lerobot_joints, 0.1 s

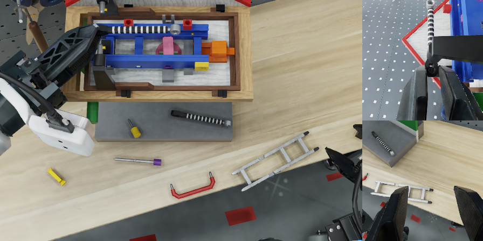R joints -1 -91 50 -28 62 -22 -18, 205 -195 138, 72 32 -61, 40 -91 0, 49. L joints -50 44 0 28 26 -65 -26, 355 98 315, 51 -86 -1, -6 -2 -100, 13. Camera 116 59 791, 26 -6 -96, -24 -97 0
{"right_j1.pos": -0.9, "right_j2.pos": -90.7, "right_j3.pos": 49.8, "right_j4.pos": -27.9, "right_j5.pos": 61.7, "right_j6.pos": -21.6, "right_j7.pos": -18.4, "right_grip.pos": 59, "left_j1.pos": -49.7, "left_j2.pos": 44.3, "left_j3.pos": 0.4, "left_j4.pos": 28.1, "left_j5.pos": 26.4, "left_j6.pos": -64.5, "left_j7.pos": -25.6, "left_grip.pos": 16}

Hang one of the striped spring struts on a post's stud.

{"right_j1.pos": -0.9, "right_j2.pos": -90.7, "right_j3.pos": 49.8, "right_j4.pos": -27.9, "right_j5.pos": 61.7, "right_j6.pos": -21.6, "right_j7.pos": -18.4, "right_grip.pos": 59, "left_j1.pos": -51.9, "left_j2.pos": 43.0, "left_j3.pos": 1.2, "left_j4.pos": 29.6, "left_j5.pos": 31.7, "left_j6.pos": -65.8, "left_j7.pos": -22.3, "left_grip.pos": 0}
